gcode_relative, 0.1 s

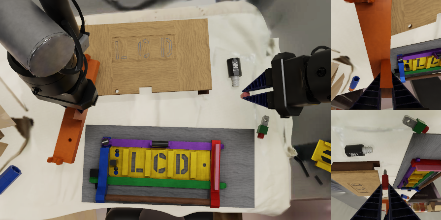R 399 -192 124, -3 46 -89, -100 -5 1, 14. L 367 175 113, -23 -1 -97, -23 -97 6, 18. Camera 304 1 749, 10 -3 -100, 0 -100 3

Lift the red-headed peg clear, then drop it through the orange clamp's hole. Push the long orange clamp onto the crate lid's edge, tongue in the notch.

T1 G91 G1 X0.0 Y0.0 Z0.0 A0.0 B0.0 C0.0 S0.0
T2 G91 G1 X3.1 Y-19.3 Z4.3 A-0.7 B-0.6 C-8.5 S0.0
